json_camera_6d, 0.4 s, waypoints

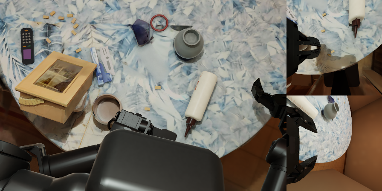R 424 -65 1090, -1 -68 73, 100 -1 1, 95. L -29 121 1130, 0 19 98, -38 91 -17, 9. Camera 1170, 0 -18 -98
{"right": {"position": [0.424, -0.065, 1.090], "rotation": [0.001, -0.729, -0.685, 1.000, -0.008, 0.010], "gripper": 0.095}, "left": {"position": [-0.029, 0.121, 1.130], "rotation": [0.926, 0.371, -0.070, -0.377, 0.910, -0.171], "gripper": 0.009}}

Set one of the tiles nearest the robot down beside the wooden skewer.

{"right": {"position": [0.424, -0.065, 1.090], "rotation": [0.001, -0.729, -0.685, 1.000, -0.008, 0.010], "gripper": 0.095}, "left": {"position": [-0.097, 0.169, 1.109], "rotation": [0.925, 0.374, -0.072, -0.381, 0.910, -0.163], "gripper": 0.000}}
